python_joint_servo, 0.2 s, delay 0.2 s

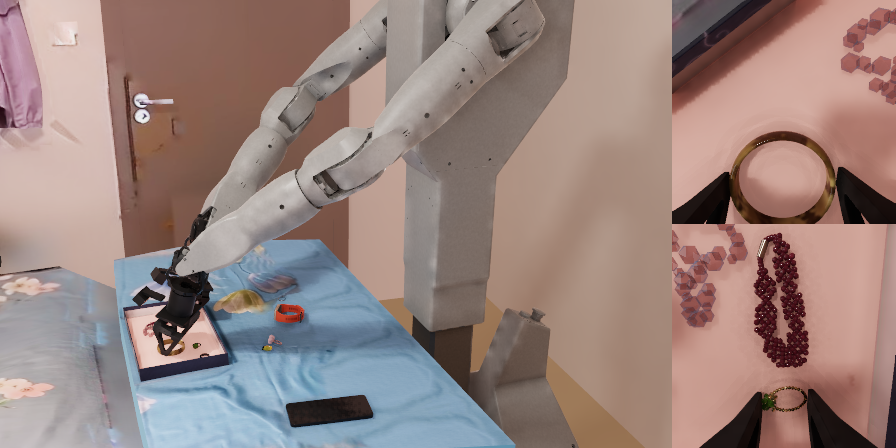R joints -47 -23 84 57 -102 -30 -37, 640 -100 17, 29 2 -96, 5 -100 0, 28. L joints 54 10 -94 -34 69 38 6, 698 40 18, 24 -17 -96, -57 -82 1, 65. Torso joints -132. Base. Camera 885 1667 885, -31 -89 -34, -94 33 0
right.servo_j([-0.812, -0.403, 1.473, 0.991, -1.782, -0.530, -0.638])
right.gripper.move(0.028)
left.servo_j([0.941, 0.176, -1.633, -0.588, 1.212, 0.670, 0.104])
left.gripper.move(0.065)
torso.move(-0.132)
base.move(0.000, 0.000, 0.000)

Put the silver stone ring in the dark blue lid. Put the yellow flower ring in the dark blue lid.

right.servo_j([-0.817, -0.432, 1.456, 1.072, -1.811, -0.540, -0.696])
right.gripper.move(0.039)
left.servo_j([0.948, 0.221, -1.622, -0.694, 1.218, 0.692, 0.054])
left.gripper.move(0.074)
